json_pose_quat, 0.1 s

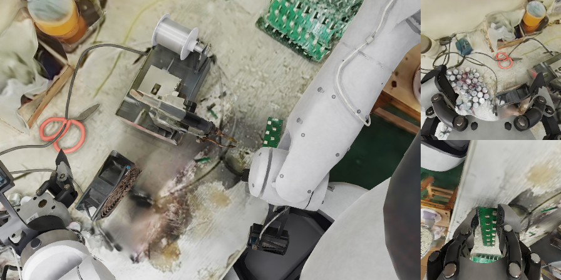R 204 -26 29, 6 -1 -100, 83 56 4, 28. L 455 252 261, 81 -9 -59, -13 -99 -3, 121. Camera 221 100 1002, 11 -11 -99, -70 -71 0
{"right": {"position": [0.204, -0.026, 0.029], "rotation": [0.028, 0.470, 0.882, 0.010], "gripper": 0.028}, "left": {"position": [0.455, 0.252, 0.261], "rotation": [0.019, 0.888, -0.065, 0.455], "gripper": 0.121}}

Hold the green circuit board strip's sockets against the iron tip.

{"right": {"position": [0.214, -0.010, 0.055], "rotation": [0.020, 0.424, 0.905, -0.029], "gripper": 0.000}}
